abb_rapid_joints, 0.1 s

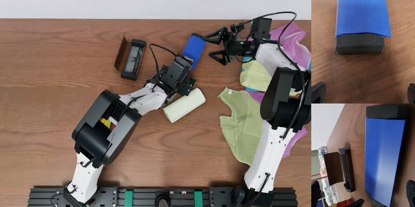R joints -7 139 104 -23 -56 36, 557 -189 89, 41 78 -47, -20 -43 -88, 91. L joints -38 125 78 0 -6 -6, 443 -69 44, 60 -33 -73, -49 -87 -1, 86. Camera 60 33 796, 34 -1 -94, 0 -100 1
T_ROB_R: MoveAbsJ [-7.4,139.3,104.2,-23.0,-56.4,36.0], vmax, fine, tool0;
T_ROB_R: g_MoveTo 91.0;
T_ROB_L: MoveAbsJ [-38.1,125.1,77.8,0.3,-5.6,-6.3], vmax, fine, tool0;
T_ROB_L: g_MoveTo 85.9;

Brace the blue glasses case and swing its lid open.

T_ROB_R: MoveAbsJ [-7.9,138.9,102.9,-22.9,-59.9,36.9], vmax, fine, tool0;
T_ROB_L: MoveAbsJ [-37.3,125.1,79.8,1.4,-7.6,-7.4], vmax, fine, tool0;
T_ROB_L: g_MoveTo 85.2;
